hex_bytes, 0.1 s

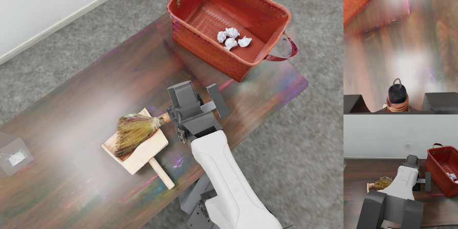R 7 670 172, -1 89 46, 45 41 -79, 24. Camera 757, 0 97 25, 100 0 0

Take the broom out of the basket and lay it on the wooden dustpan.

7FF806803800800800FFF
